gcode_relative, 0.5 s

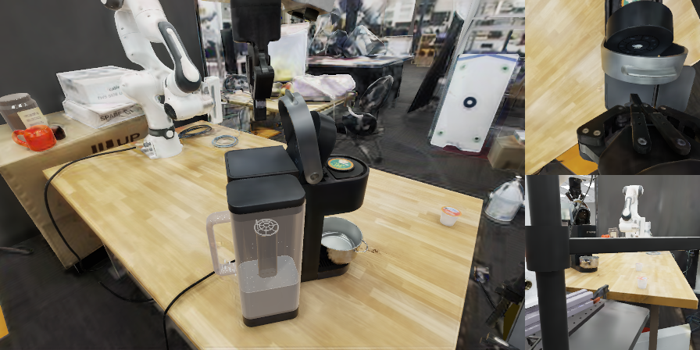R 616 316 397, -1 0 -100, -88 47 0, 0. Camera 259 589 527, 69 -53 -50, -62 -78 -3

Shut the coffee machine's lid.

G91 G1 X0.3 Y-0.2 Z0.2 A0.0 B0.0 C0.0 S0.0
